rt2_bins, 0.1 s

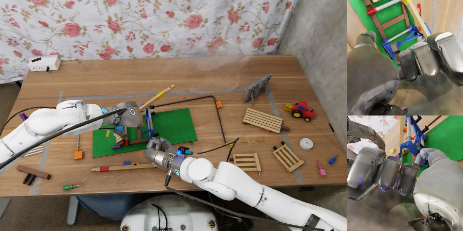R 468 18 92, 96 -3 -27, 1 -99 16, 0, tips -35 -162 231, -36 -165 233, -19 -147 138, 2 -149 134, 22 -157 126. L 483 128 142, 27 29 -92, 69 -72 -3, 34, tips -73 146 227, -73 190 227, -35 155 127, -17 158 124, 2 165 116. Camera 33 -8 896, 56 -3 -83, -6 -100 0

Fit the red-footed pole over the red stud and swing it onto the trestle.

0 128 127 131 124 128 126 255 128 128 128 128 128 128 128 128 128 128 128 128 128 128 128 121 133 123 112 136 143 153 128 128 128 128 128 128 128 128 128 128 128 128 128 128 128
